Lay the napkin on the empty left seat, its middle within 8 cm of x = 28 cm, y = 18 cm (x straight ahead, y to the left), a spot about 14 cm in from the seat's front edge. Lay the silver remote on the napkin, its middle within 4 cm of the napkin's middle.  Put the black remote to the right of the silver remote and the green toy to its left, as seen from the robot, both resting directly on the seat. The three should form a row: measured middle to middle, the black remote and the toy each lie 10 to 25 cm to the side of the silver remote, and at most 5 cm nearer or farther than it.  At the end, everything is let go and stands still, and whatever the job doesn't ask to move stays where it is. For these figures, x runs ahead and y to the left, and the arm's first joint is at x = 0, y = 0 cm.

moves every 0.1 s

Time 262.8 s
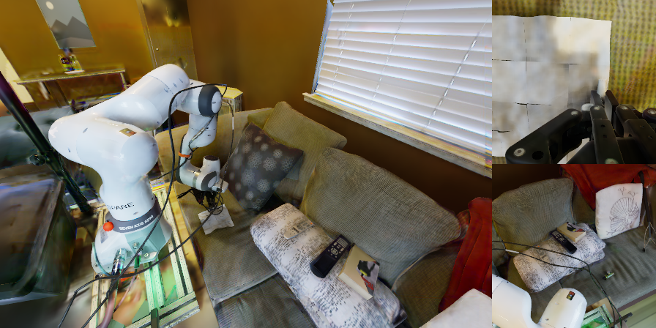C536 R448722442489599494453500588009e453552420

R502497496
R501498496
R501499496
hold
hold
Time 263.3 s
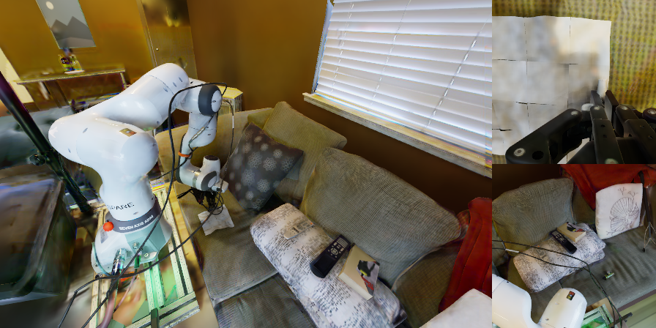C536 R448722441489599493453501588009e453551420

hold
hold
hold
R500501501501500500514
R500501501501500500513
R500501501501500500513
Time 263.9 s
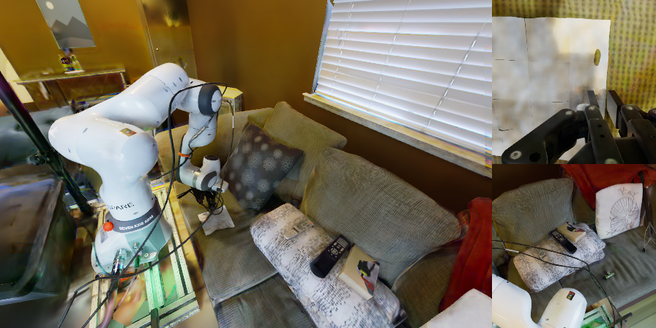C536 R448722441489599493453501588017e453551420

R500501501501500500505
hold
hold
hold
hold
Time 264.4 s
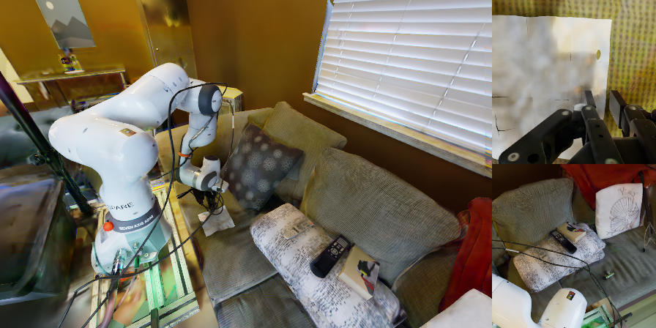C536 R449722441490599494453501588022e453551420

hold
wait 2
R500487501500500501540
R501472500500500501540
R508452497500500501540
R516436494500500501534
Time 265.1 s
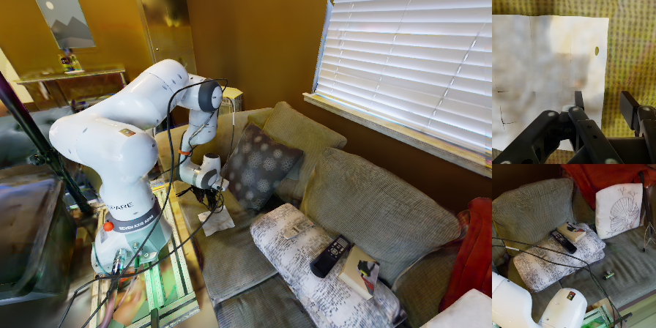C536 R450716441490599495454500589046e455545419

R522425490500499501526
R524420486499498501517
R523419483498498502509
R521419481497498502500
R512439485498498502500
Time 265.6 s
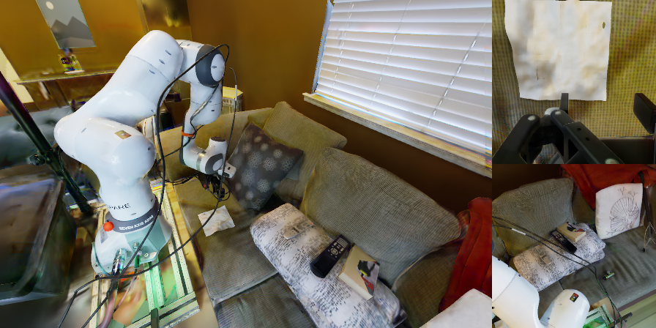C536 R461692439490599496454499589068e459524411

R504460488498498502500
R497479492498498501500
R494491494498498501500
R494496497498498501500
R496496499
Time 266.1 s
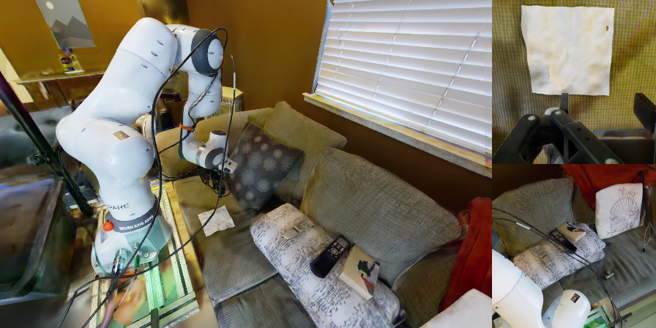C536 R461685436489599495454499589068e459515407

R498496501
R500496501
R501497502
R501498501
hold
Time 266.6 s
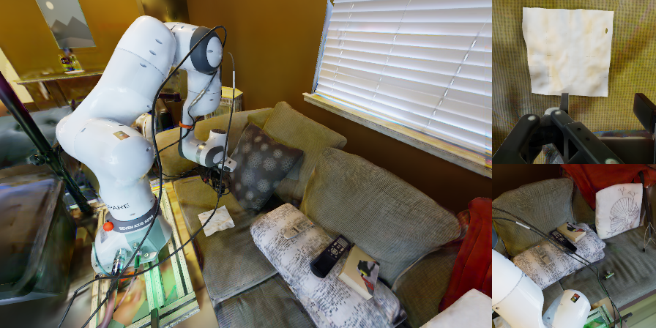C536 R461684437489599494453500588068e458514406

hold
R501502499
R501502499
R501502499
R501502499
R501502499
R501502499
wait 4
R511501501e506501497
R541498501500498500500e517501490
